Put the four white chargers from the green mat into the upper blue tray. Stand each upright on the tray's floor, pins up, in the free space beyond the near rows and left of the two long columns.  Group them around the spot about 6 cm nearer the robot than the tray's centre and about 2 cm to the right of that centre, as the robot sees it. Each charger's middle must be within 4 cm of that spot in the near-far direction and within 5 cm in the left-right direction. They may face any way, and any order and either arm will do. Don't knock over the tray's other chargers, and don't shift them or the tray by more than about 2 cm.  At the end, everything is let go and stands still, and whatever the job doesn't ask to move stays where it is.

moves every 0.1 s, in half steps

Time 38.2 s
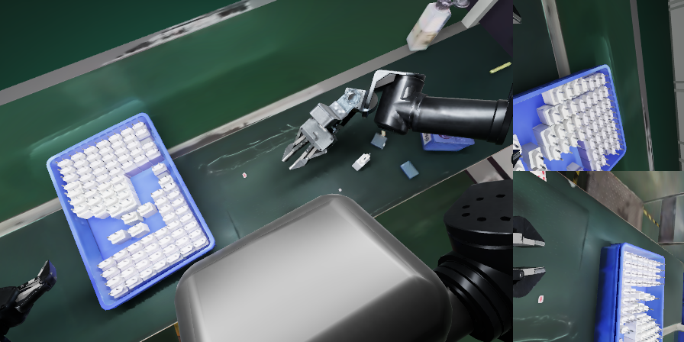C572 R524676313436557449438500578021e620606296 L381658253486561578598499518107e444643158

R640510541516498478500
R640510541519498477500
R641510539517498476500
R641510539517498476500
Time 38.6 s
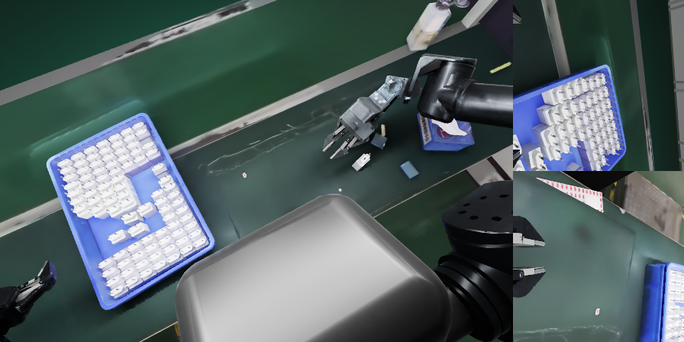C572 R552678321447572456435499576021e627594292 L381658253486561578598499518107e444643158

R639514539516498480500
R640514537512498483500
R632522534509498486500
R622526533506500489500
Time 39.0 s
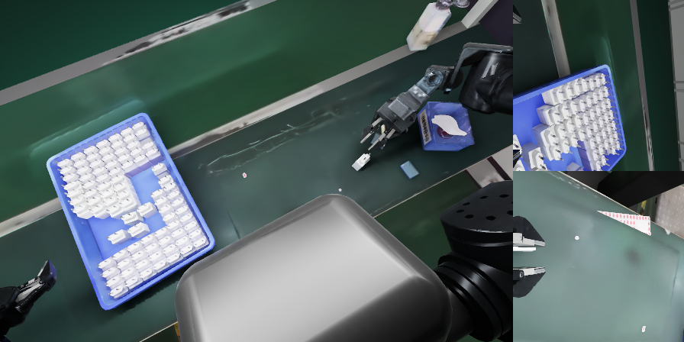C572 R578680328456581461433499575021e630589290 L381658253486561578598499518107e444643158

R584530521502502494500
R549532511
R518520502
R506508500
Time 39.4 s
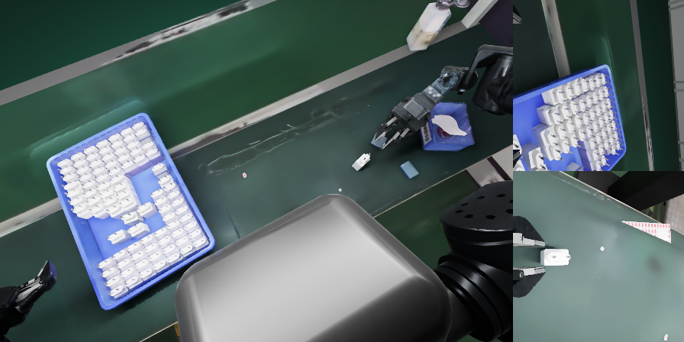C572 R587685331457582462434500575021e629592290 L381658253486561578598499518107e444643158

hold
hold
R490512492500498500515
R481520483500498500515
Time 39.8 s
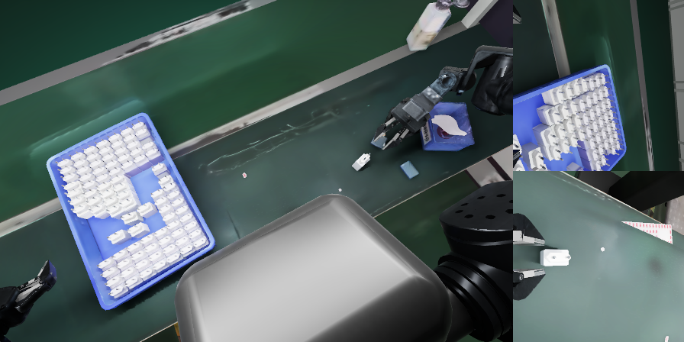C572 R586686330457582462433500575029e629592290 L381658253486561578598499518107e444643158

R469534474500500500511
R466544469
R470546470
R476542477
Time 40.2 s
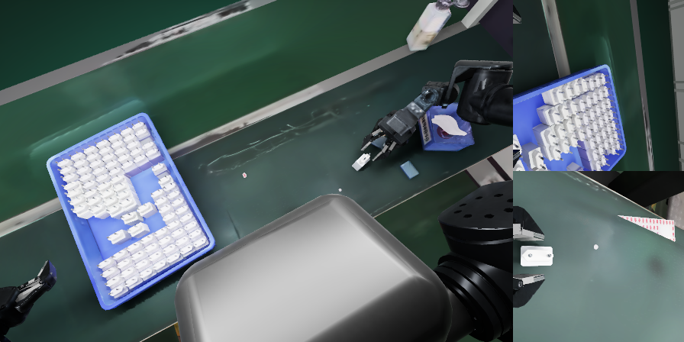C572 R581694325457582462433500575035e628594291 L381658253486561578598499518107e444643158

R486530486
R491522490
R497512497
R499506497
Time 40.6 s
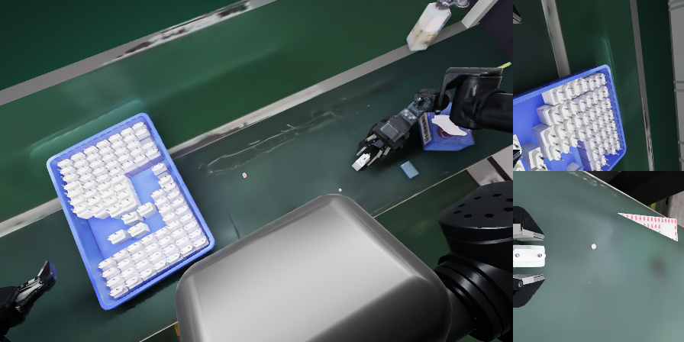C572 R579697323457582462433500574035e627597291 L381658253486561578598499518107e444643158

hold
hold
R502502501500502500471
R502502501500502500471
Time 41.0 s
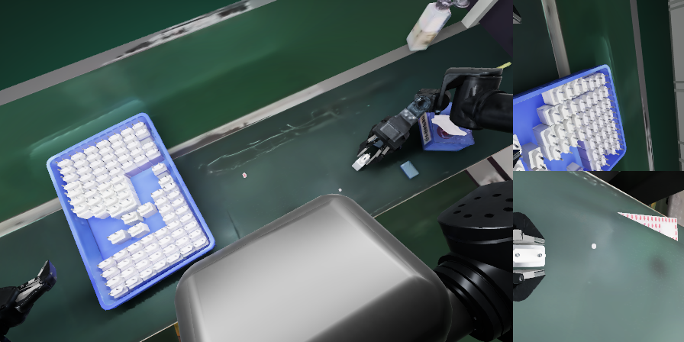C572 R579697323457582462434500575020e627597291 L381658253486561578598499518107e444643158

R500502500500500500480
R500500500500500500493
R500500500500500500493
R500500500500500500493
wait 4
R500482500
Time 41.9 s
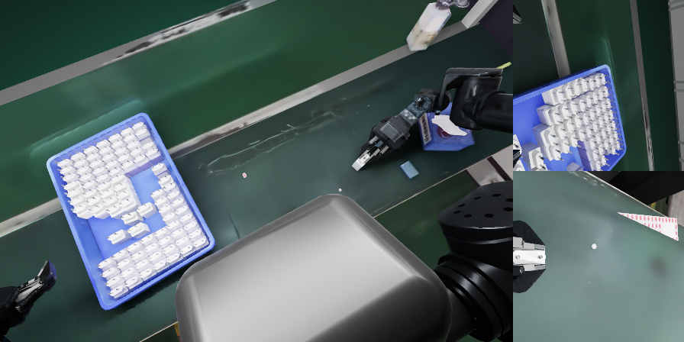C572 R579697323457582462434500575014e628596291 L381658253486561578598499518107e444643158

R498464499
R467444491
R434434483
R397440472501500503490
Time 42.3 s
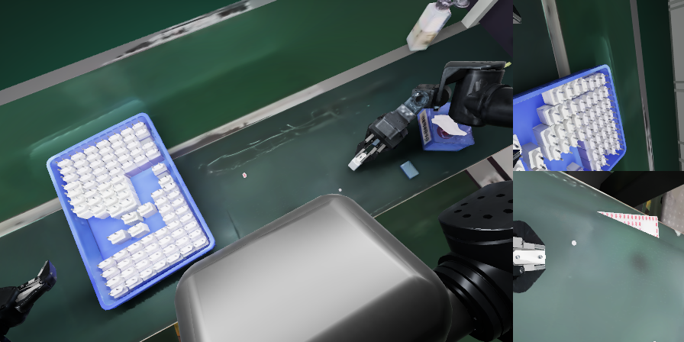C572 R571688320458582462435501576014e630589289 L381658253486561578598499518107e444643158

R380452466
R368460460501502503490
R365464461
R363464460501500504490
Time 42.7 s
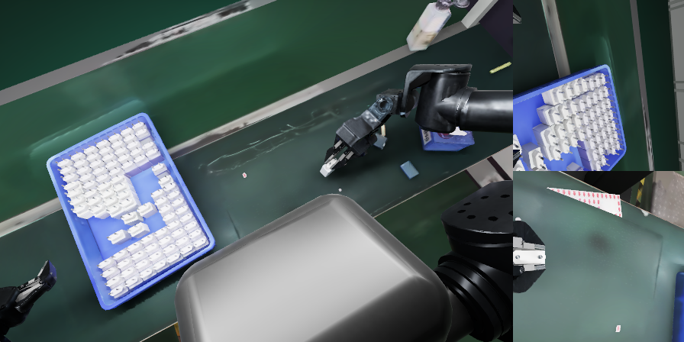C572 R547682313458583464437502578014e628590291 L381658253486561578598499518107e444643158

R363464460501502504490
R363464460501502504490
R362462459502502505490
R362462459502502507490
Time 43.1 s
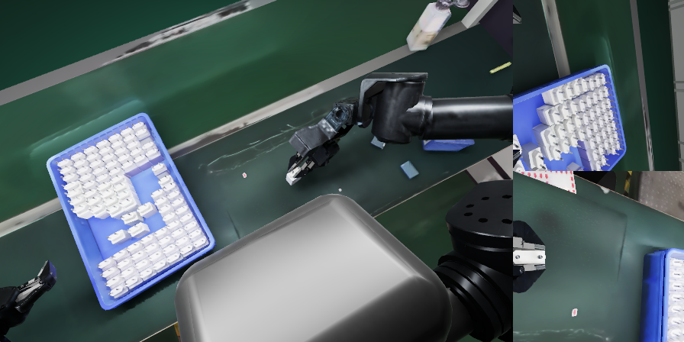C572 R521677305456583466440502580014e620603297 L381658253486561578598499518107e444643158

R362460458500502506490e419598531
R362462458e400602530
R360464452500502506490
R362468453501502504490
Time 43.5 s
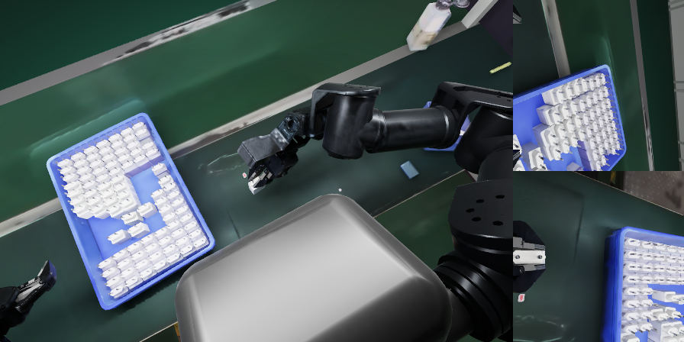C572 R496671298455583467443501582014e600620303 L381658253486561578598499518107e444643158

R361468455501502504490
R360474457501502504490
R360478457
R363484456501502503490
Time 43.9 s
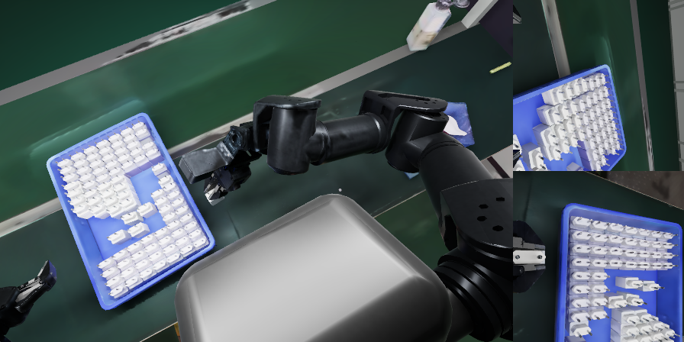C572 R469668290453582469446501584014e572628306 L381658253486561578598499518107e444643158

R364488458
R365494456499502502490
R365500456
R375502458501502503490
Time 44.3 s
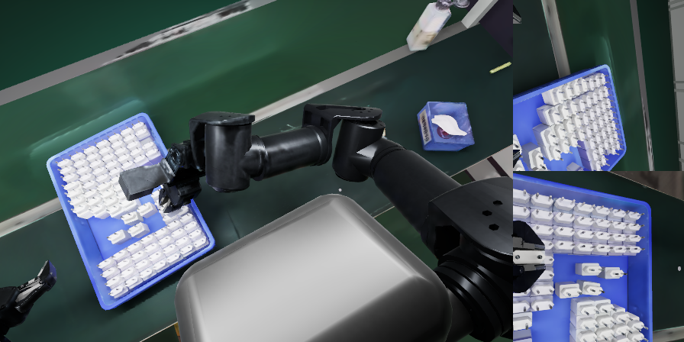C572 R443669282452582470448501585014e546630302 L381658253486561578598499518107e444643158

R384500461
R416498473
R443496482
R472498494
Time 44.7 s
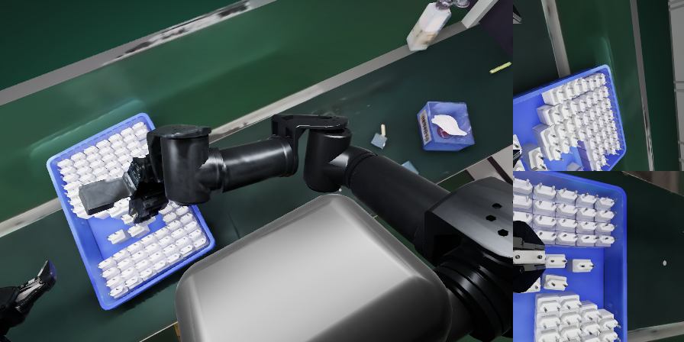C572 R429669277451582470448500585014e532628297 L381658253486561578598499518107e444643158

R490496499
R497496501
R497496501
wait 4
R500518500
R499538502
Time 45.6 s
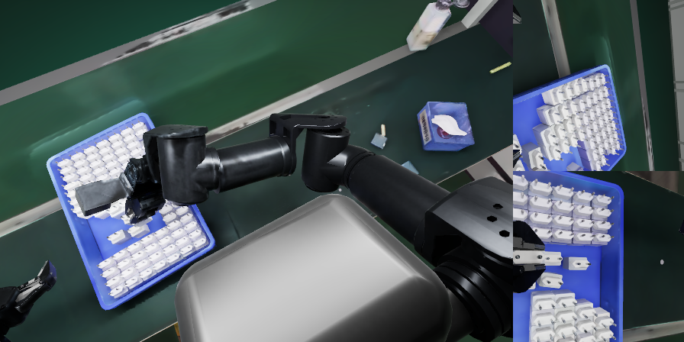C572 R427670277450582470447499585014e532628296 L381658253486561578598499518107e444643158

R503564503
R505578504e510514495
R506578500e510510495
R508568503
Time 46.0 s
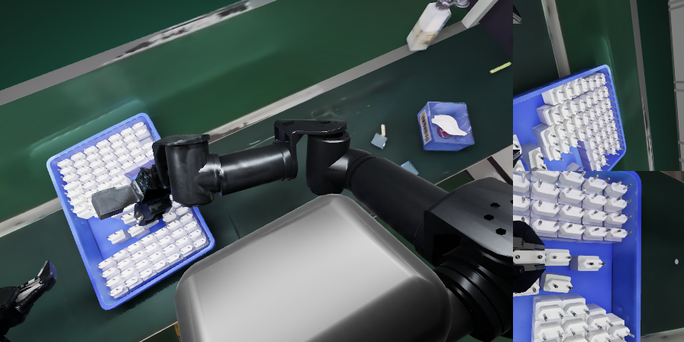C572 R427682277450582470448499585014e533630295 L381658253486561578598499518107e444643158

R506554500
R506546500
R504534501
R503524499
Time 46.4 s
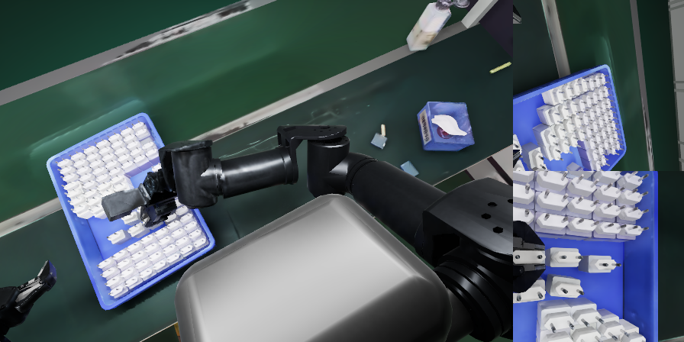C572 R428691277451582470448499585014e534632294 L381658253486561578598499518107e444643158

R501512498
R501506498e498494506
Re498494506
R503502503
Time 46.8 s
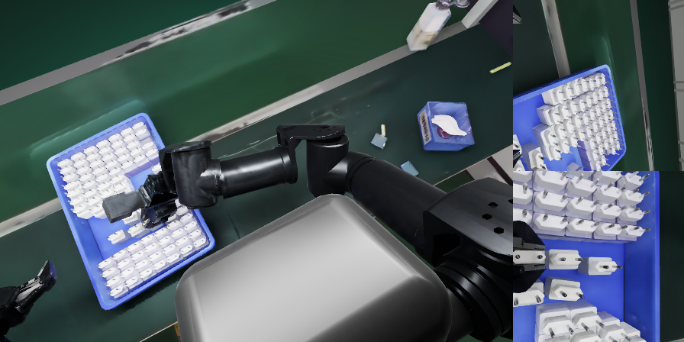C572 R427692277451582470448500585014e534632294 L381658253486561578598499518107e444643158

R503502503
R503502503
hold
hold
R502502501499500497514
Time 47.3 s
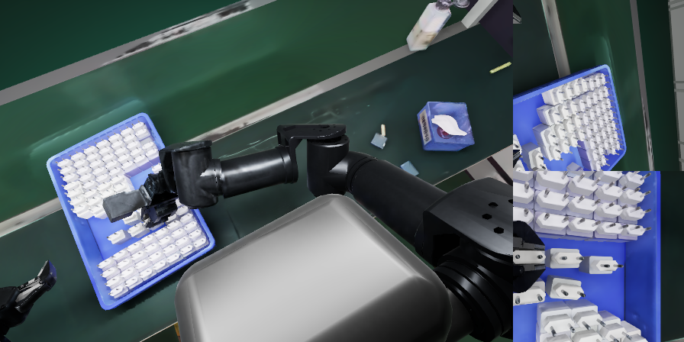C572 R428692277451582470448499585014e534632294 L381658253486561578598499518107e444643158

R502502501499500497507
R500500500500502500505
R497498497
hold
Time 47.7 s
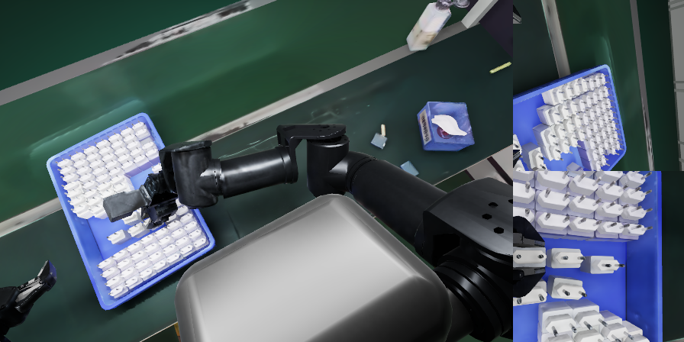C572 R428692277451582471448500585021e534632294 L381658253486561578598499518107e444643158

hold
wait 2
R500480500
R500460500
R502428507
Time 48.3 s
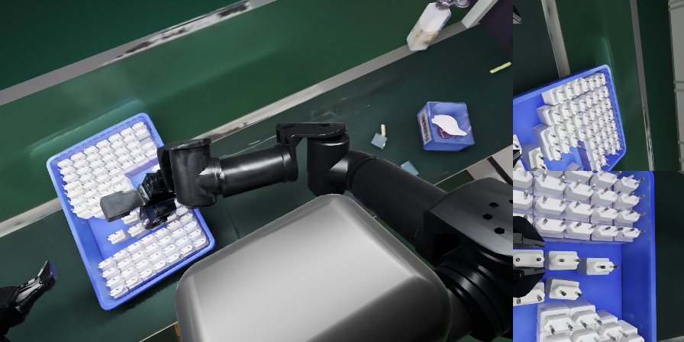C572 R428687276452582470448501586021e535630295 L381658253486561578598499518107e444643158

R507408511
R532406535501502503500
R558414557502504501500
R586438581502510501500
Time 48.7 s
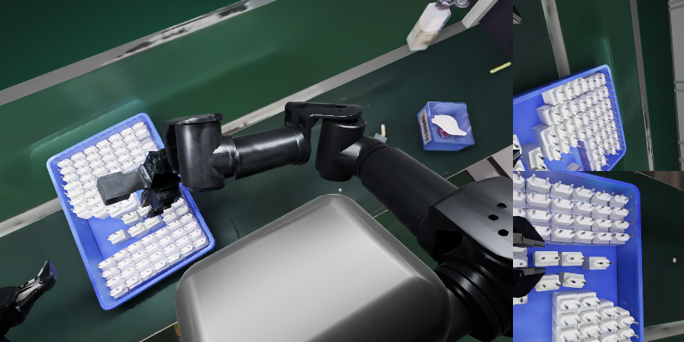C572 R437671283451582471450501587021e541626303 L381658253486561578598499518107e444643158

R596450587502510501500
R603468587503510499500e604476547
R596474583502508501500e602474540
R570480567504506501500
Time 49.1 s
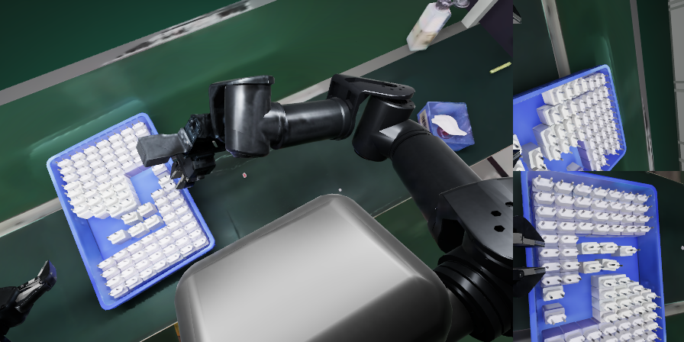C572 R453664297449582473454501589021e558623311 L381658253486561578598499518107e444643158

R548488545
R522494516
R507496509
hold
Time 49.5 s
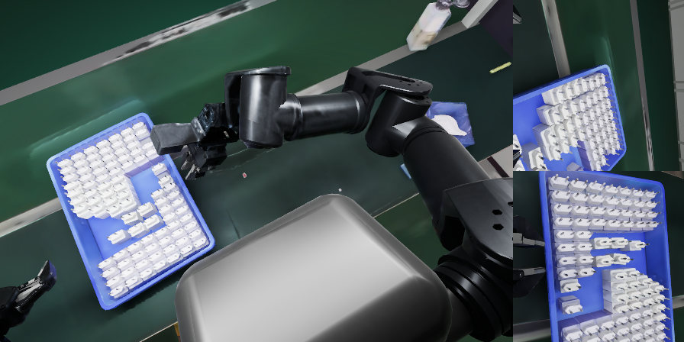C572 R459663302449582475456500590021e564621312 L381658253486561578598499518107e444643158

hold
hold
hold
hold
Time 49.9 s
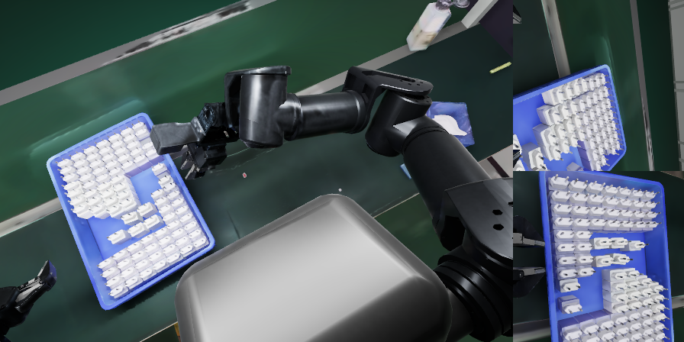C572 R459663302449582475456500590021e564621312 L381658253486561578598499518107e444643158

hold
hold
hold
hold
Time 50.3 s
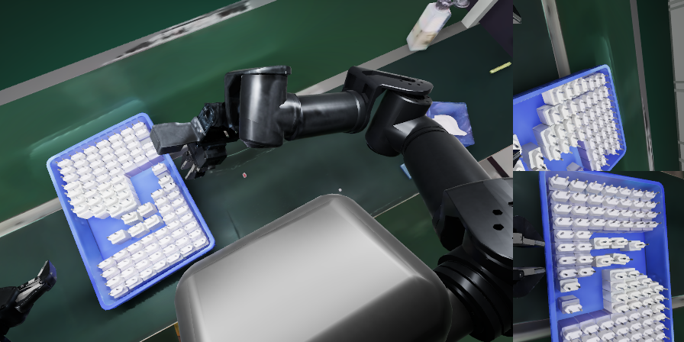C572 R459663302449582475456500590021e564621312 L381658253486561578598499518107e444643158

hold
hold
hold
hold
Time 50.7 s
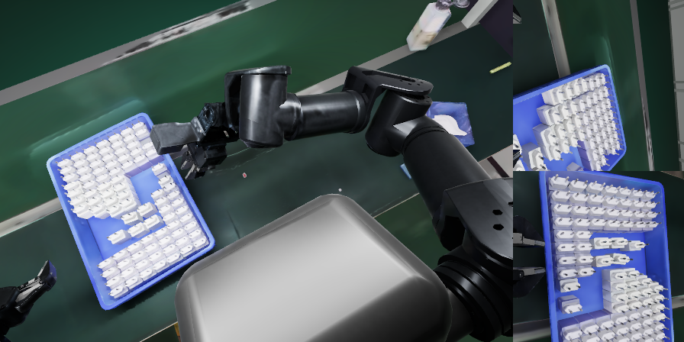C572 R459663302449582475456500590021e564621312 L381658253486561578598499518107e444643158

done
